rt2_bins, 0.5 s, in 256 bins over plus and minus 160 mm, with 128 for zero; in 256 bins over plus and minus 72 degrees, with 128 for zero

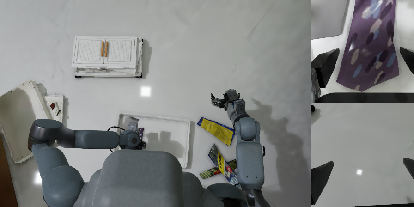R 529 -327 221, 77 23 -60, 29 -96 0, 97. L 271 97 24, 9 -1 -100, -9 -100 0, 83. Camera 36 -27 1518, 30 2 -95, 5 -100 0

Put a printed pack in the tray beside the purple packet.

0 39 115 104 120 154 139 51 128 141 217 128 125 116 44
